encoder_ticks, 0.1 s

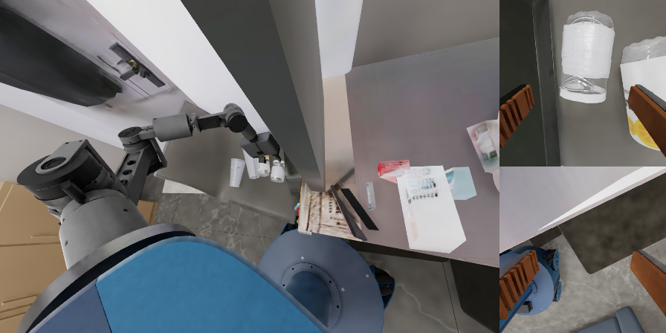R joints 57 14 -109 -84 -98 -147, 489 -487 453, 12 0 -99, 0 -100 0, 68. L joints -5 35 -87 -91 59 129, 429 377 110, -14 -28 -95, -44 88 -20, 68. Base. Head 42 79. Camera 321 38 790, 4 52 -85, 52 -74 -43
2698,2205,807,1088,928,378,68,1994,2442,1060,1012,2717,3514,68,0,0,2048,2526,2942

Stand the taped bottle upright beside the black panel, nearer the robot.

2698,2205,807,1088,928,378,68,2005,2453,1077,1010,2713,3568,68,0,0,2048,2525,2943
